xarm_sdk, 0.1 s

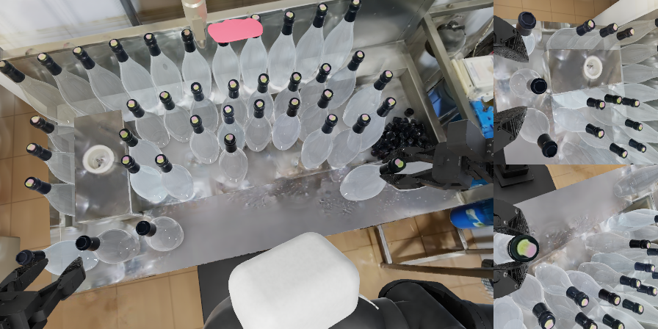R 296 -300 269, 27 52 -81, 90 -44 1, 31. L 208 393 338, 56 -8 -83, -12 -99 1, 60. Camera 157 47 944, 29 -5 -96, -16 -99 0
right.set_servo_cartesian([296.0, -299.8, 269.4, 179.1, -36.1, 64.4])
right.set_gripper_position(285)
left.set_servo_cartesian([208.3, 392.6, 337.7, 179.4, -34.3, -6.7])
left.set_gripper_position(551)

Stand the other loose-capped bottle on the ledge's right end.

right.set_servo_cartesian([285.3, -306.4, 260.2, 180.3, -35.7, 62.7])
right.set_gripper_position(0)
left.set_gripper_position(548)
